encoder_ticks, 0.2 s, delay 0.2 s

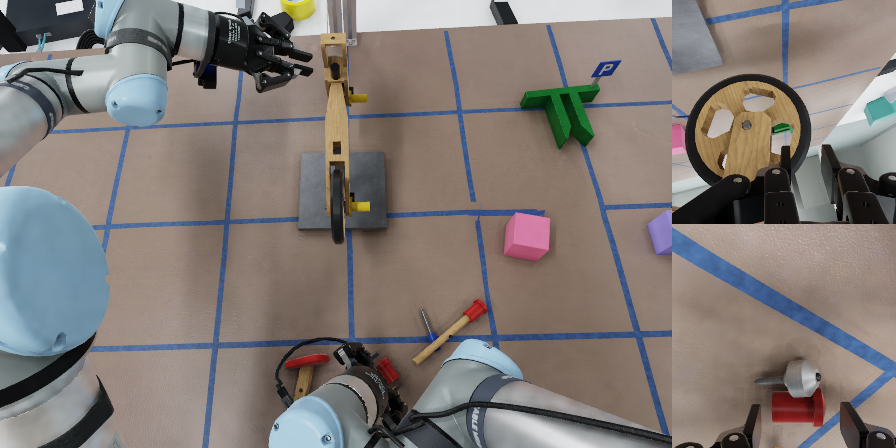R joints 139 -77 133 -144 -116 -74, 254 -54 33, 31 -31 -90, 82 57 8, 56. L joints -86 -128 -79 -52 33 -85, 755 62 203, 15 -83 -54, 97 1 24, 25. Camera 179 -17 801, 41 4 -91, -2 -100 -6
3631,1171,3560,411,727,1208,56,1064,588,1145,1460,2422,1080,25

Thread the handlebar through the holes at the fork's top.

3620,1194,3572,371,725,1195,56,1064,588,1145,1460,2422,1080,24
